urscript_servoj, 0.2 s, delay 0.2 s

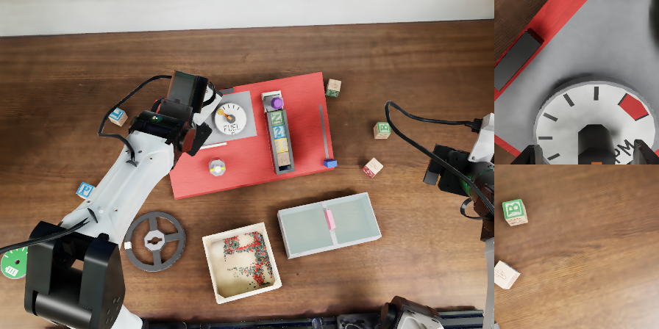R joints -22 62 62 -53 0 -3, 270 -358 231, 56 -22 -80, -29 -96 6, 99. L joints -20 100 75 -36 -15 22, 417 144 129, 52 8 -85, -48 -80 -36, 45. Camera 34 36 895, 36 -2 -93, -4 -100 1
servoj([-0.3790, 1.0805, 1.0763, -0.9305, -0.0004, -0.0551]) # right
rq_move(0) # right
servoj([-0.3490, 1.7392, 1.3066, -0.6273, -0.2579, 0.3790]) # left
rq_move(140) # left

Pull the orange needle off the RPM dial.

servoj([-0.3499, 1.7577, 1.3058, -0.6330, -0.2538, 0.3757]) # left
rq_move(136) # left
